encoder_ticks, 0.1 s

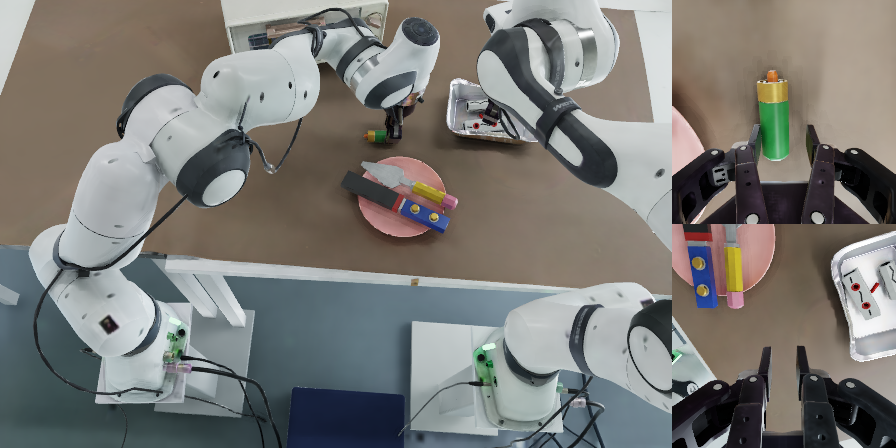R joints 16 -29 3 -132 1 104 -48, 378 -268 255, -1 0 -100, 92 -39 -1, 21. L joints -49 34 -5 -87 6 122 -143, 478 -101 16, 3 5 -100, 100 2 3, 44. Camera -223 -1 1111, 38 1 -92, 7 -100 2
2234,1713,2079,542,2060,3235,1504,21,1491,2439,1996,1053,2120,3437,421,44

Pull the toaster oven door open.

2234,1713,2079,542,2060,3235,1504,21,1492,2419,1992,1078,2114,3385,425,45
